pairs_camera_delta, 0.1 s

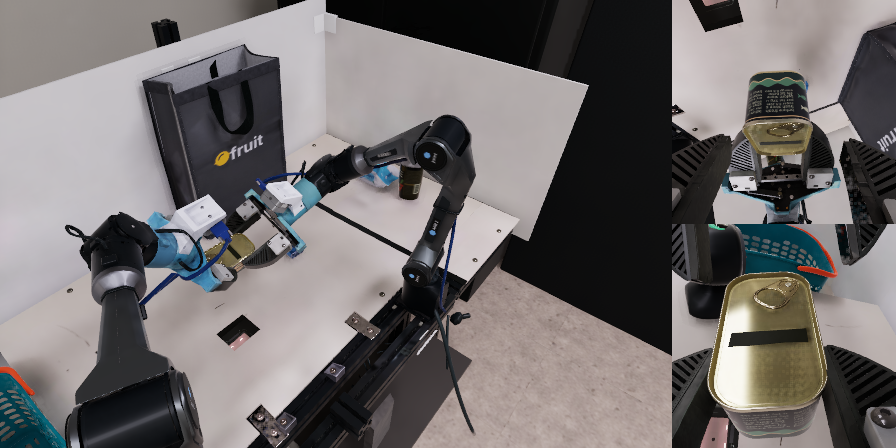R -189 52 870, -72 65 -22, -69 -67 29, 53. L -222 55 809, 25 13 96, -67 -70 27, 80. Camera 804, 0 -75 -66

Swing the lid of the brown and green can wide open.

R: position x=-5 y=-6 z=-2 rotation rx=-0.4 ry=+0.0 rz=+1.3 grip=-41 | L: position x=+4 y=-5 z=+1 rotation rx=+0.5 ry=+1.2 rz=-0.5 grip=-1
